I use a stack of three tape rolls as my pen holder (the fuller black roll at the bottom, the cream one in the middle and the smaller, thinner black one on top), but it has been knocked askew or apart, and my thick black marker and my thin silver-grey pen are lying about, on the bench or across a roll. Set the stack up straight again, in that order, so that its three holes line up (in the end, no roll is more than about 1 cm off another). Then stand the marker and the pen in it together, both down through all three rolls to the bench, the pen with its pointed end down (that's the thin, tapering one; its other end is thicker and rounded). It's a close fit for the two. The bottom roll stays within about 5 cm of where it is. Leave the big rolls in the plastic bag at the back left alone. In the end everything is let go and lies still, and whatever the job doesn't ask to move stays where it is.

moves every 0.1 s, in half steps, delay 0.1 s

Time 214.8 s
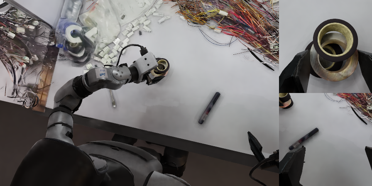C574 R545640240471558576595508531080e523625179 L477667287563572528541500409061e407633261

L500504498500500502489
L499502496
L499498496
L498496500
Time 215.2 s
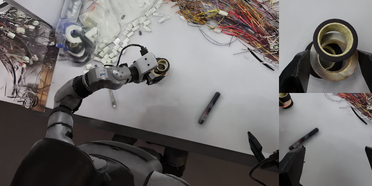C574 R545640240471558576595508531080e523625179 L477667287563572529541500409061e407633261

L497492505
L495492512
L492492518
L492492520
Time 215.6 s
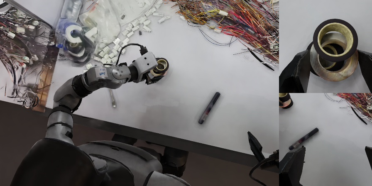C574 R545640240471558576595508531080e523625179 L476667288562573527540500408061e407632261

L496492517
L499494513
L502494508
L502492508
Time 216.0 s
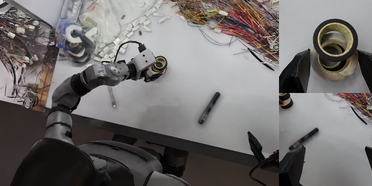C574 R545640240471558576595508531080e523625179 L475667289562573527540499409061e407631261

L502492508
L501492506
L501494506
L501496504
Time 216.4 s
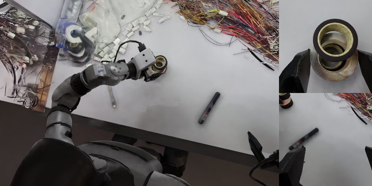C574 R545640240471558576595508531080e523625179 L475667290562573527541500409061e407631261

L501496504
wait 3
L500502500
L500504500498500500490
L500506500
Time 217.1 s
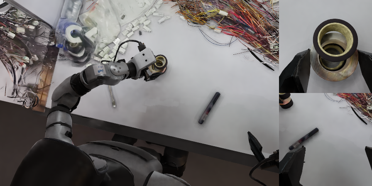C574 R545640240471558576595508531080e523625179 L475666290563573528541500409061e407631262

L498508499
L499506496498502500518
L501506496498502500518
L499508496497500503512
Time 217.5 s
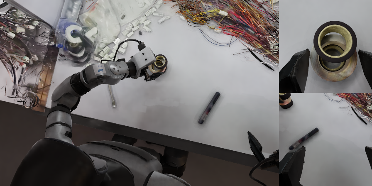C574 R545640240471558576595508531080e523625179 L475667290563572527541499409076e407631262

L499506496
L501506494
L499504494
L501502496
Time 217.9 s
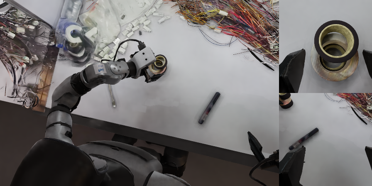C574 R545640240471558576595508531080e523625179 L475667291562573527541499409077e407631262

L501502496
hold
hold
hold
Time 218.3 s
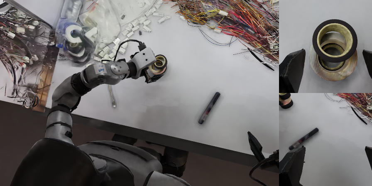C574 R545640240471558576595508531080e523625179 L475667290562574527541499409077e407631262

hold
L502492501
L503486503
L510478508502500500491
L515472513502500500491
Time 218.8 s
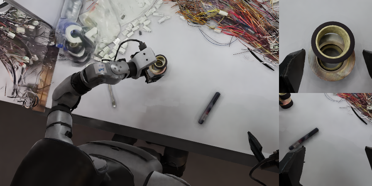C574 R545640240471558576595508531080e523625179 L476666290562574527540499408074e408630263

L515480513500498500495
L509492512
L504498509500498500466
L501498506502498500466
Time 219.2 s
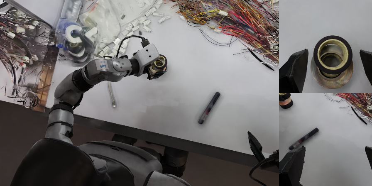C574 R545640240471558576595508531080e523625179 L478663292562574527541499409055e410629264

L499498504502500500481
L501498504502500500489
L500498502500500500489
L501498504502500500489
L500496502
L499494502
L496490501
L491488498
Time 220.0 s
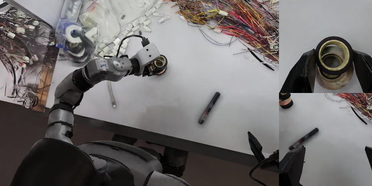C574 R545640240471558576595508531080e523625179 L478663292562574527540500408047e410628264

L486488495
L483490490
L485496489
L487498491
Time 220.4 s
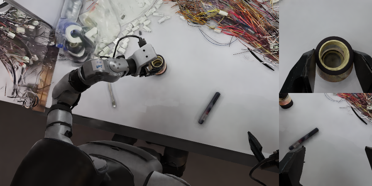C574 R545640240471558576595508531080e523625179 L475661291562574528540501408047e408628264

L495500495
L497500497
hold
hold
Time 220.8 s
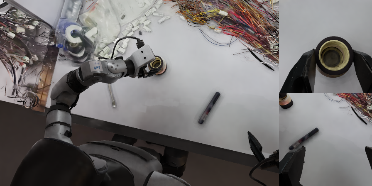C574 R545640240471558576595508531080e523625179 L475661291562573528540501408047e407628263

L500504498
L499506496
L499508496
L500510498
L500510500
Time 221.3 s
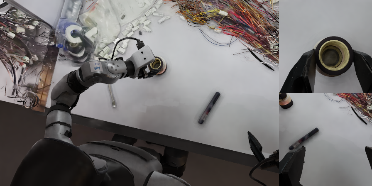C574 R545640240471558576595508531080e523625179 L475662290562573527540499408047e407629263

L500510500
L498508500500498500518
L498506500500498500518
L498504500500500500512
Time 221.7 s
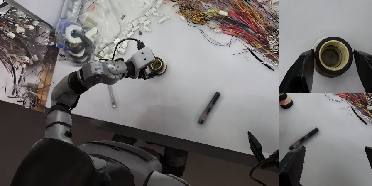C574 R545640240471558576595508531080e523625179 L475663290562573527540499409062e407629263

hold
hold
hold
hold
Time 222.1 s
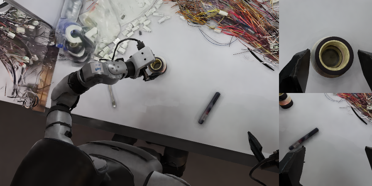C574 R545640240471558576595508531080e523625179 L475663290563573527540500409064e407629262

hold
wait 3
R492506502498492499470 L500490500
R486512503493484497470 L500480500
R471526507486464491482 L497460497500502502500
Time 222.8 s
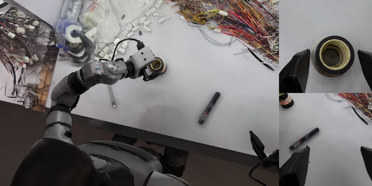C574 R544640240468558574594508534053e524623179 L474663290562574527540500409064e407628263

R459536510480448486500e526462512 L494442493498506500500
R449544512477436483500e529456520 L475450481496522507500
R442548514477432483500 L458468469493536512500
R442550514481432482500 L438490457494554520492
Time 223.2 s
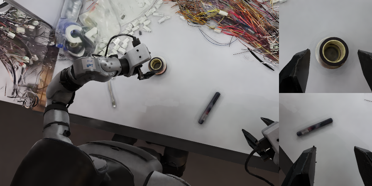C574 R536647242452571551577506564050e528618183 L470654288562576519530500405064e403622264

R443552511482430477500 L426508450496564526492
R448548506483430473500e527464543 L424514448498570527483
R452544505485430471500e526454547 L425518446500572527487
R456530504490430474500 L427518452505570528493
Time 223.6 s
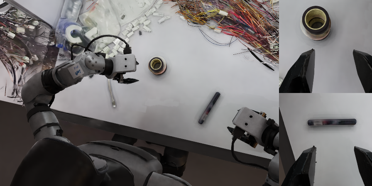C574 R527655244450584521544504590050e533614191 L456655279552585495491499400045e395612262

R460524505492430477500 L428516456507570529500
R469518501495430472500 L433512460511570528500
R473518498495430468500e509468547 L434512464513570530500
R475516498499432469500e506470544 L434512466517568527500
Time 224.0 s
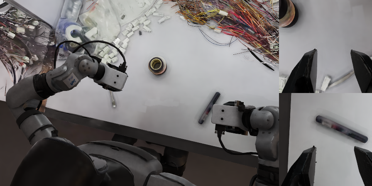C574 R521657246460592499502502600050e536610199 L444657271532593481451500413044e389607258

R475516498501432471500 L435512468521568526500
R473518498506432472500 L437510470522564522500
R474514504510430471500 L444510470523564519500
R477514506512434472500 L458508479517548512500
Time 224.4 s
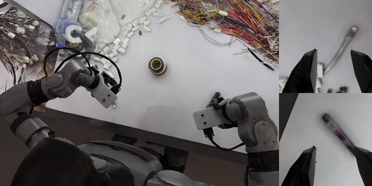C574 R516659247479597490461501592050e537608206 L433659266512598486421501439044e386604254

R479510507515436476500e500494525 L470508485513534509500
R485508506512452481500e500482518 L484506492505516505500
R488506503509464487500 L493504496500506502500
R491506498503482495500 L498504499
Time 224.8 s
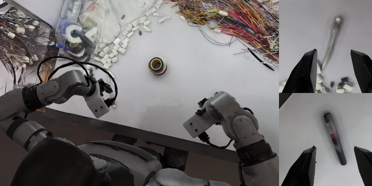C574 R513661248493600493434501575050e537608209 L429659264506599490412501452044e383603251

R498500500503492497500 L496504499
R501498506 L496504499
R501498506 L496504501
R501498504
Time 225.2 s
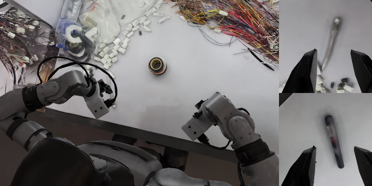C574 R513661247494600494432501573050e537608210 L429660264506599489412500453044e383603251

R501498504
R501498504
R501498504
hold
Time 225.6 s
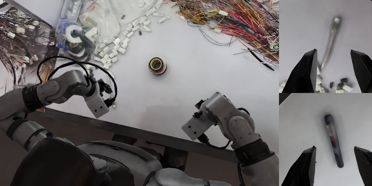C574 R513661248495600495432500573050e537608210 L429660264506599489412500452044e383603251

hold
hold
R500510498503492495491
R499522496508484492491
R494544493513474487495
